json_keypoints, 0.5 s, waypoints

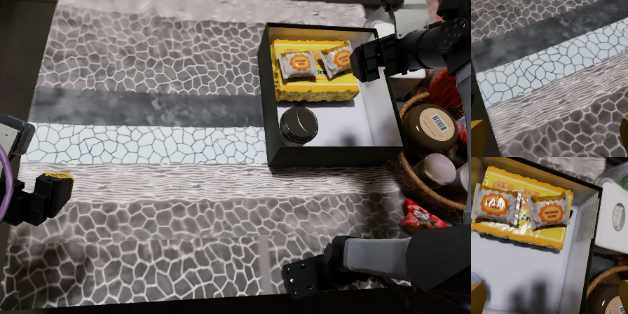R 340 -444 277, 57 -17 -81, 4 -97 23, 93. L 263 172 233, 57 -40 -72, -57 -82 1, 93. Camera 37 -17 730, 33 -21 -92, -25 -96 13
{"right": {"points": [271.6, -423.3, 373.7, 337.4, -389.0, 263.9, 342.1, -498.3, 290.2]}, "left": {"points": [195.6, 220.7, 319.5, 231.1, 126.1, 233.6, 295.7, 218.5, 232.7]}}

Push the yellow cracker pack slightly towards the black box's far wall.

{"right": {"points": [274.4, -423.0, 358.8, 330.5, -380.6, 246.3, 341.2, -491.2, 266.7]}, "left": {"points": [196.2, 220.1, 320.1, 230.8, 126.3, 232.9, 296.1, 218.6, 232.8]}}
